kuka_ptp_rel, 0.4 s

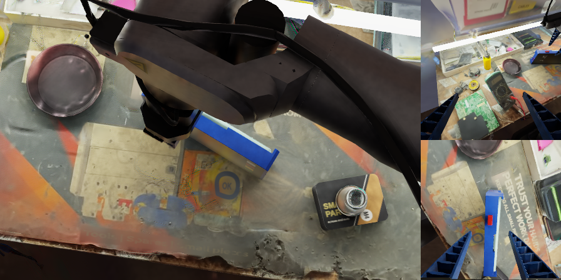R joints -116 -33 79 -75 69 -89 91, 371 33 110, -3 5 -100, 93 -36 -4, 61. L joints 44 59 90 -122 -55 -79 -68, 246 405 247, 76 -33 -56, -39 -92 2, 101. Camera 206 -12 789, 19 3 -98, 14 -99 0

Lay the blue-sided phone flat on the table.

R: PTP_REL {A1 -0.99, A2 0.87, A3 1.62, A4 1.00, A5 -0.99, A6 0.32, A7 0.12}
R: GRIP(60.4)
